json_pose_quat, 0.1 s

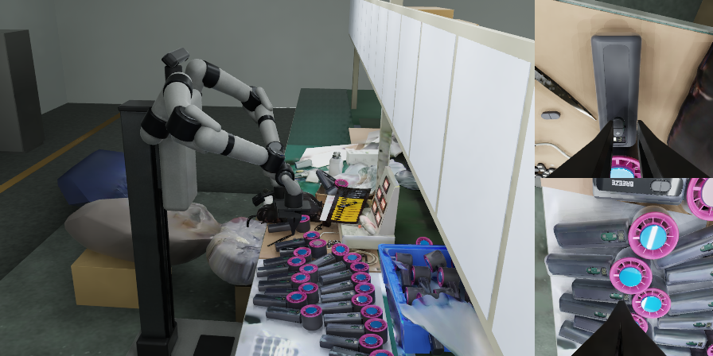R 414 -273 133, 0 -1 -100, 99 16 0, 0. L 370 8 50, 12 3 -99, -20 98 1, 19. Camera 490 -1754 851, -10 93 -34, 99 11 0
{"right": {"position": [0.414, -0.273, 0.133], "rotation": [0.002, 0.648, 0.762, -0.003], "gripper": 0.000}, "left": {"position": [0.370, 0.008, 0.050], "rotation": [0.063, -0.099, 0.993, 0.010], "gripper": 0.019}}

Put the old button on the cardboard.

{"left": {"position": [0.373, 0.005, 0.046], "rotation": [0.065, -0.099, 0.993, 0.007], "gripper": 0.018}}
